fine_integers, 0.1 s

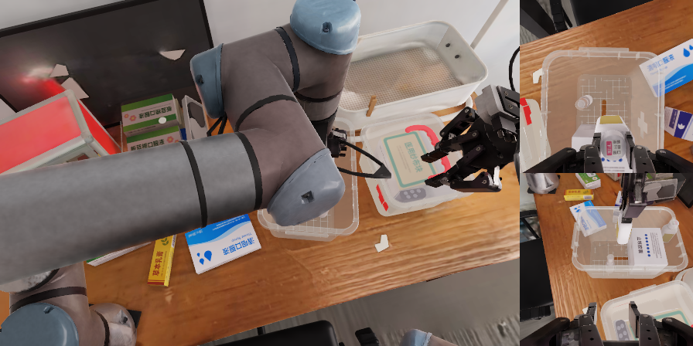R 350 -228 269, -2 42 -91, 100 4 0, 41. L 378 -11 214, -1 0 -100, -4 100 0, 30. Camera 74 6 747, 44 11 -89, 13 -99 -5
34970,-22772,26886,-19403,-20114,-4261,4119,37833,-1094,21392,681,-31356,-53,3025

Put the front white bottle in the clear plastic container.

34972,-22776,26886,-19395,-20103,-4252,4175,37672,-974,13384,677,-31350,-79,45
